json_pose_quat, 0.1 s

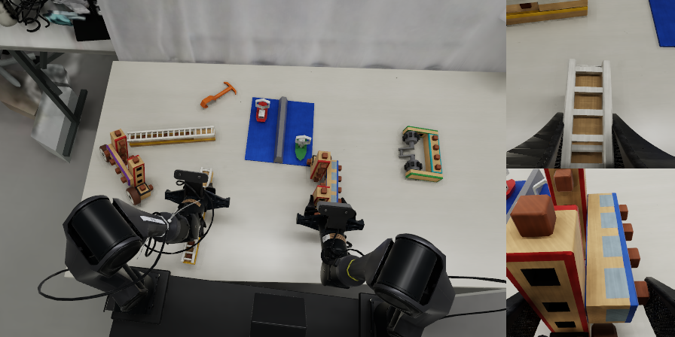R 266 -143 76, 88 3 -48, 2 -100 -2, 74. L 277 189 55, 70 -2 -71, -2 -100 0, 31. Camera -38 35 950, 39 3 -92, 11 -99 2
{"right": {"position": [0.266, -0.143, 0.076], "rotation": [0.012, -0.861, -0.005, -0.508], "gripper": 0.074}, "left": {"position": [0.277, 0.189, 0.055], "rotation": [0.004, 0.924, -0.011, 0.381], "gripper": 0.031}}

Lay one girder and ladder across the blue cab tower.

{"right": {"gripper": 0.034}, "left": {"position": [0.287, 0.163, 0.064], "rotation": [0.030, 0.927, -0.042, 0.372], "gripper": 0.000}}
